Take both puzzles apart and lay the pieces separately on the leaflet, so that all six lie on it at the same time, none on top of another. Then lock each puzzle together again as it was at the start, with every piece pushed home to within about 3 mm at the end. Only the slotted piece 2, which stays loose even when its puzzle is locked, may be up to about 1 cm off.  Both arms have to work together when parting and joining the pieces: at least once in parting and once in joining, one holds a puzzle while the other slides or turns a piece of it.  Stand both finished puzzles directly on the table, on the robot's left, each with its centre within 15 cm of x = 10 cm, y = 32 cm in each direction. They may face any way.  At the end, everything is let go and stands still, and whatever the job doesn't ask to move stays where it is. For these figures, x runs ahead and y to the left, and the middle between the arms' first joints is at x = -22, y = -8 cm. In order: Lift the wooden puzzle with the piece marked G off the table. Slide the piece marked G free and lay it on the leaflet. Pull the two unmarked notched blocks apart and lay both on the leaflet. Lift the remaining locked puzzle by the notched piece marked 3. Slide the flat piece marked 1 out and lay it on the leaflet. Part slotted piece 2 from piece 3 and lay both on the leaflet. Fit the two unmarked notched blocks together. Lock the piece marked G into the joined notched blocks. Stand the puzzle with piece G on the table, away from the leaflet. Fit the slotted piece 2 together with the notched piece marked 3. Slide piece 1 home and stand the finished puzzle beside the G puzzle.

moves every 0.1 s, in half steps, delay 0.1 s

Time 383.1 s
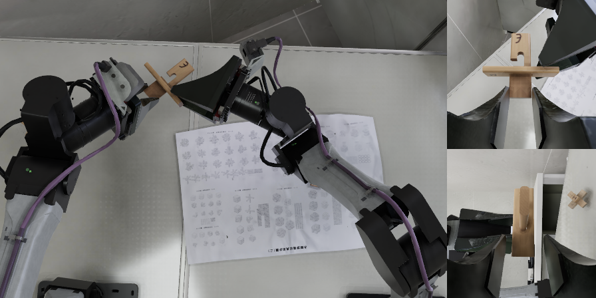C580 R475703312410497543497600501047 L466699310570537561566500425027

hold
R506498497
R509498495
R525500485
R540500477
R555498474502508498500
R563488473508512497500
R562494475511522489500
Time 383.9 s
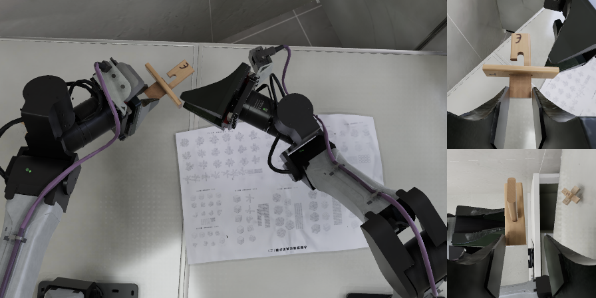C580 R481707308411502545500600496048 L466700309570537561566499425027

R556496480518530484500
R555500486522538477500
R555512492521542470500 L500498500
R555524488518544464500 L506498499497498492490
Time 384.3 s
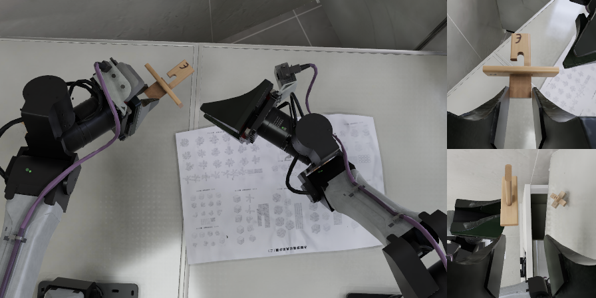C580 R490708305419506558508600502048 L466700309570537561566499425027

R555534484516544460500 L510500499492496485490
R561540483515542456500 L518500498483494474490
R565544487513542452500 L524504497476492464490
R571544486513540450500 L528512495469490459490
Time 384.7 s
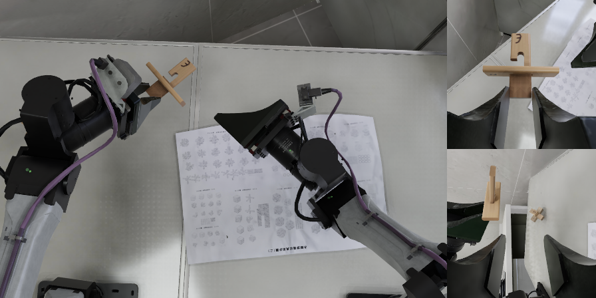C580 R497713302433515572527596505048 L467697310572533561567491426027

R573544484512540448500 L529522493465490456490
R576546479512538446500 L531528491459492454490
R580548479512536446500 L531526491458492452490
R584548477510536445500 L533522488458494452490
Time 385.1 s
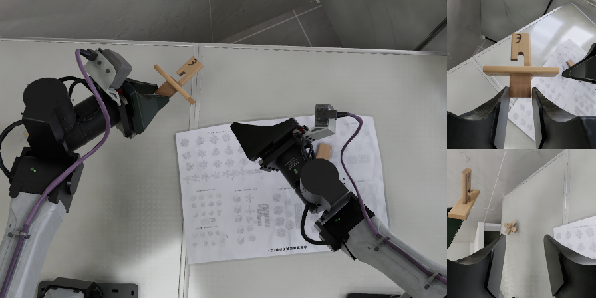C580 R506718298450524583547588504048 L471697309575527560566466433027

R586546476510534443500 L533520486458496452490
R588542474510534443500 L534518484457498454490
R590542474510532441500 L536516484457500454490
R594542474508532441500 L534516482457500454490
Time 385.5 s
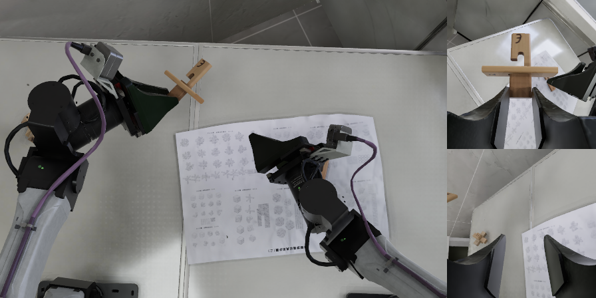C580 R516723295468529590567574499048 L475697308579521558557442442027

R595540471507532439500 L532516480455500455490
R597538469507530439500 L532516478453502455490
R599536467507530437500 L532512478453504457490
R601534467507530437500 L530512479453504457490
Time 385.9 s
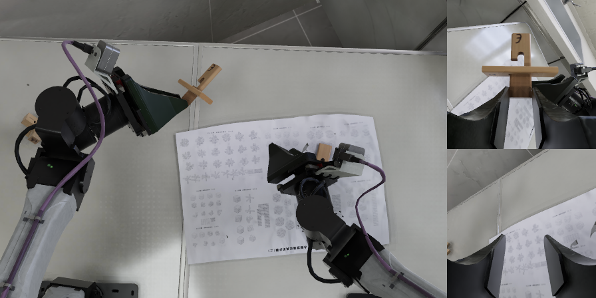C580 R527727291487531594582556492048 L479697306583514554542421456027

R597532467505528439500 L528514477453504459490
R578524473505522451500 L520514482464504470490
R568526476501518456500 L518514482467504472490
R560528479500516460500 L516512482467504473490
